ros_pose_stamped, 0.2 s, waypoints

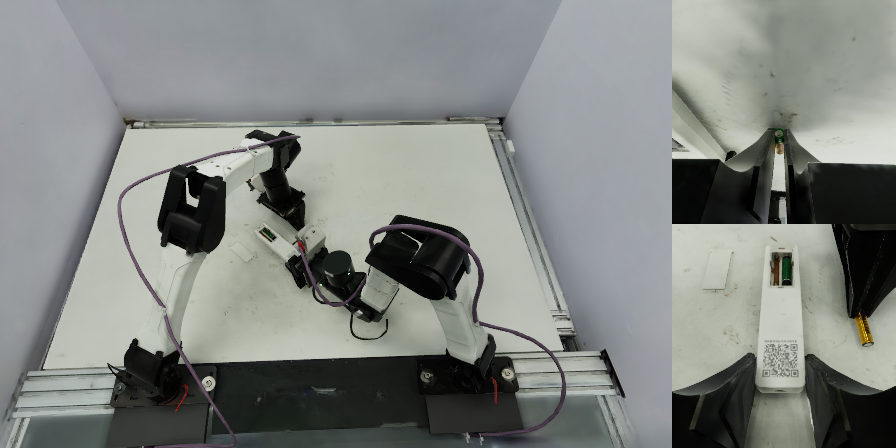R 281 50 18, 68 69 -24, 71 -70 0, 36. L 382 47 12, -12 -13 -98, 73 -68 0, 9. Camera -185 -26 867, 55 -2 -83, -4 -100 1
right_pose: {position: {x: 0.2811, y: 0.0502, z: 0.0177}, orientation: {x: -0.725, y: -0.304, z: -0.571, w: 0.237}}
right_gripper: {position: 0.0362}
left_pose: {position: {x: 0.3820, y: 0.0470, z: 0.0119}, orientation: {x: 0.912, y: 0.399, z: -0.081, w: 0.038}}
left_gripper: {position: 0.0089}

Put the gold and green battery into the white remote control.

right_pose: {position: {x: 0.2813, y: 0.0502, z: 0.0177}, orientation: {x: -0.725, y: -0.303, z: -0.571, w: 0.237}}
right_gripper: {position: 0.0000}
left_pose: {position: {x: 0.3811, y: 0.0480, z: 0.0171}, orientation: {x: 0.912, y: 0.400, z: -0.081, w: 0.036}}
left_gripper: {position: 0.0000}
